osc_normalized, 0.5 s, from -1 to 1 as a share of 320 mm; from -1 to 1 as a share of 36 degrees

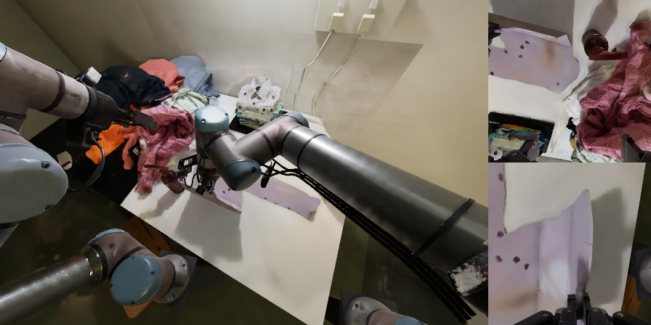R 293 220 208, -17 24 -96, -95 20 22, 9. L 379 396 424, 49 -1 -87, 2 100 0, 88. Camera 84 1 757, 51 18 -84, 19 -98 -10

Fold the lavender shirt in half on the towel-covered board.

[0.082, -0.021, 0.010, 0.009, 0.064, -0.042, 1.00, 0.000, 0.000, 0.000, 0.000, 0.000, 0.000, -1.00]
